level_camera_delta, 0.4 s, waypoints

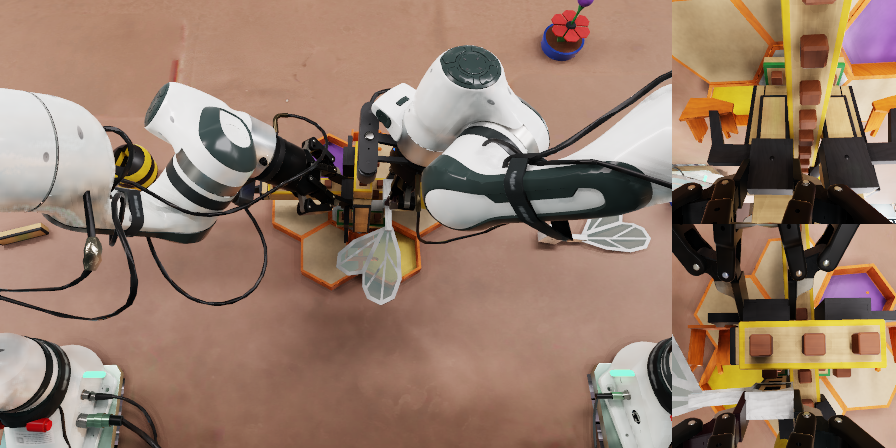R 84 868 393, -19 98 1, 5 0 100, 39. L -1 873 395, 71 71 -3, 5 0 100, 38. Camera 1042, -1 93 36, 100 2 0

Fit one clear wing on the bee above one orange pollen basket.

R497501499500499502461 L500500500500500500462
